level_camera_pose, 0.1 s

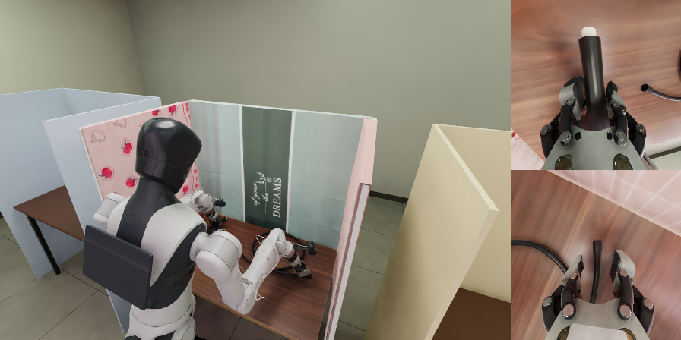R 256 1021 911, 62 79 1, 1 0 -100, 51. L -236 1010 1261, 31 92 22, 82 -15 -55, 36. Camera 1079, 0 44 90, 100 0 0
R564755478562579501501500400051 L441753565531592522582485445036

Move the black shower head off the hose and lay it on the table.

R564755478562579501501500400050 L432754578528593524587486453000
